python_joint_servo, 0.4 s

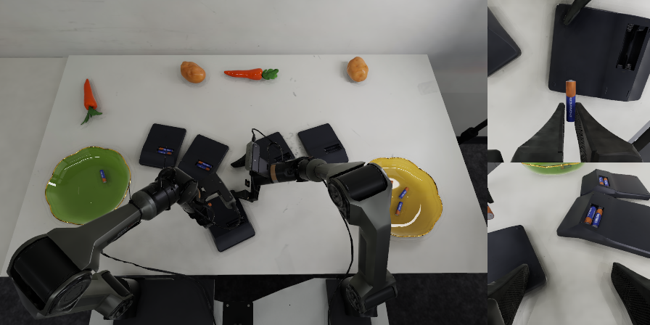R joints 22 125 -58 -82 -53 32, 318 19 22, 5 87 -49, 100 -7 -2, 94. L joints -39 91 -53 -5 52 20, 213 112 72, 3 -7 -100, -83 -55 1, 9. Camera 5 -5 857, 41 -1 -91, -1 -100 0
right.servo_j([0.380, 2.189, -1.013, -1.424, -0.924, 0.560])
right.gripper.move(0.094)
left.servo_j([-0.680, 1.585, -0.917, -0.084, 0.912, 0.356])
left.gripper.move(0.009)

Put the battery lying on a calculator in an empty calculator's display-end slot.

right.servo_j([0.378, 2.206, -1.018, -1.419, -0.924, 0.542])
left.servo_j([-0.975, 1.780, -1.194, 0.005, 1.119, 0.239])
left.gripper.move(0.000)
